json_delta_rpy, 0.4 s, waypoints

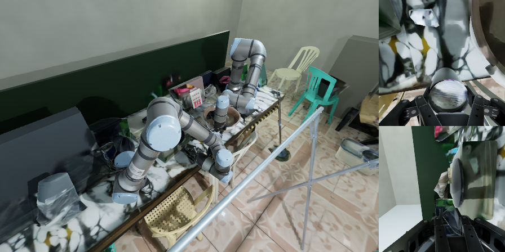R 92 -255 930, -99 -15 0, 0 0 -100, 28. L 119 30 858, 0 1 -100, 12 99 1, 73. Camera 629 -682 1720, -56 49 -67, 66 75 1

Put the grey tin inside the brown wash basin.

{"right": {"position": {"x": 0.0, "y": -0.2, "z": 0.2}, "rotation": {"roll": 0.0, "pitch": 0.0, "yaw": 0.1}, "grip": 0.33}, "left": {"position": {"x": -14.3, "y": 22.6, "z": 128.3}, "rotation": {"roll": -0.1, "pitch": 0.0, "yaw": 0.0}, "grip": 0.60}}
